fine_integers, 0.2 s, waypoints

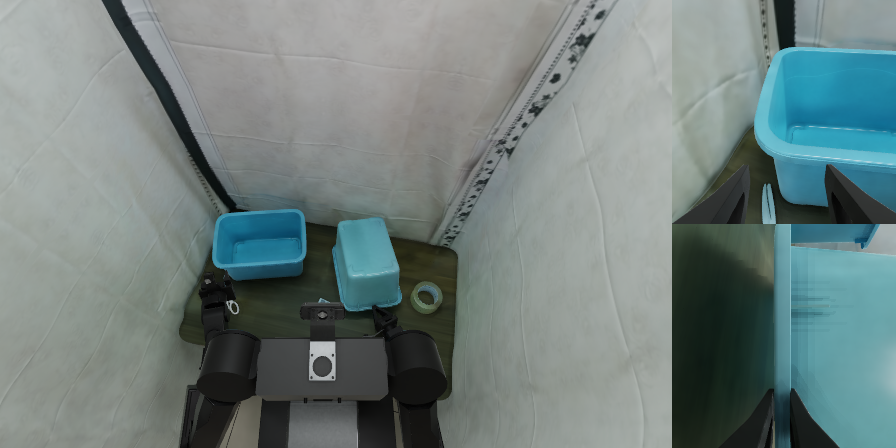R 272 -173 71, 86 47 -20, 22 3 98, 9. L 336 359 223, 93 18 -31, 19 -98 1, 45. Camera -131 -21 1348, 51 -1 -86, 0 -100 1
27216,-17327,7085,11159,17322,14741,916,33613,35887,22252,-24522,-2450,-17724,4513

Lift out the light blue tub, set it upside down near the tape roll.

27473,-17364,5901,11693,17861,14398,0,32565,36262,19058,-25453,-2413,-16341,4594
